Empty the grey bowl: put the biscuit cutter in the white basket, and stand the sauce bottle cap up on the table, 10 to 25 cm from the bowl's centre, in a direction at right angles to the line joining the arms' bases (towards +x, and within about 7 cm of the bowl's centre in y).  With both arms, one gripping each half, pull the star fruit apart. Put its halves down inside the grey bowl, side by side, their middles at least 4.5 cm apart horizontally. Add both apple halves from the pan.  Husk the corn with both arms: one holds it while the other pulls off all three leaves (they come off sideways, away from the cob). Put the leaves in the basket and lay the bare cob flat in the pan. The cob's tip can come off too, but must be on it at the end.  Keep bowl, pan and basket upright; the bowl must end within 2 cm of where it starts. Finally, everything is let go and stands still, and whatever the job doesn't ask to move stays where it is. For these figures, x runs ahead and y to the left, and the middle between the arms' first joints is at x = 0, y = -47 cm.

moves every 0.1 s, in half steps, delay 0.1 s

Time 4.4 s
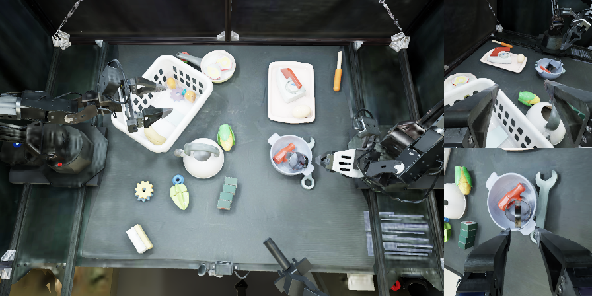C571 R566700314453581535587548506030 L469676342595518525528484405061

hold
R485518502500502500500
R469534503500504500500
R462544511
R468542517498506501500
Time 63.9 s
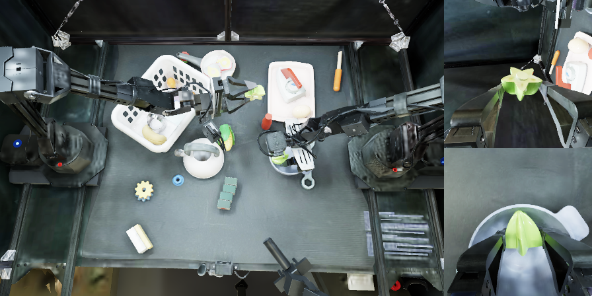C571 R541724320464593489478503598040 L523680354599509514492600497045

R512510493
R512508493
R512508493
R512508493
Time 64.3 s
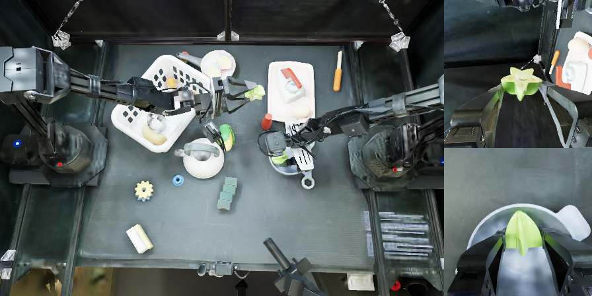C571 R541725320464593489479503598040 L523680354599509514492600497045

R510506494500498500514
R507504496500498500506
R506504494499498498505
hold
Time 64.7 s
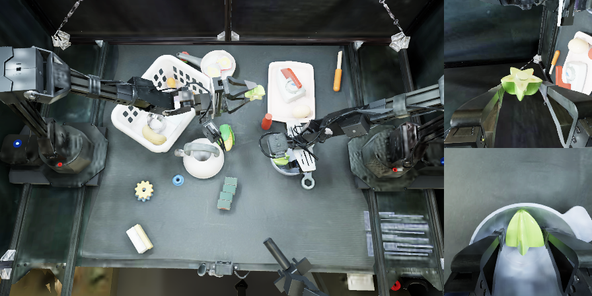C571 R542726319465593489478503597047 L523680354599509514492600497045

hold
hold
hold
hold
hold
